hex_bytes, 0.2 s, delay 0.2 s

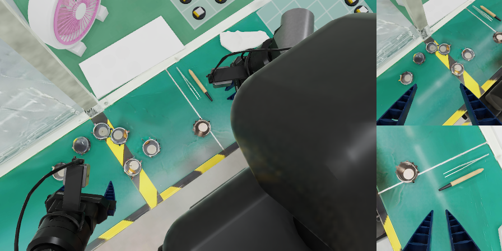R 111 894 276, -37 92 -8, -20 1 98, 21. L -215 793 32, 3 80 60, 100 3 -9, 76. Camera 945, 0 98 21, 100 0 0

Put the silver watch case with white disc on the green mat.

8F872C87789F7FB67A45180080080080080080040B
